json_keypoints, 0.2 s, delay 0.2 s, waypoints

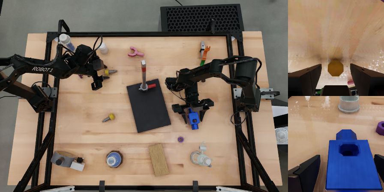R -72 -226 20, -85 -14 -50, -17 99 1, 66. L 162 188 15, 14 -62 -77, 98 22 0, 49. Camera -160 -3 949, 21 1 -98, 0 -100 -1
{"right": {"points": [30.3, -208.7, 79.8, -65.0, -268.3, 19.6, -79.5, -183.4, 20.2]}, "left": {"points": [145.6, 262.3, 107.9, 195.6, 195.3, 15.1, 128.2, 180.3, 15.3]}}

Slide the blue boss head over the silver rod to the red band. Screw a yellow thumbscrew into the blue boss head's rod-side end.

{"right": {"points": [30.0, -208.2, 79.5, -68.6, -248.5, 19.9, -76.4, -203.4, 19.7]}, "left": {"points": [145.8, 262.5, 107.6, 176.0, 191.3, 14.7, 147.8, 185.1, 14.8]}}
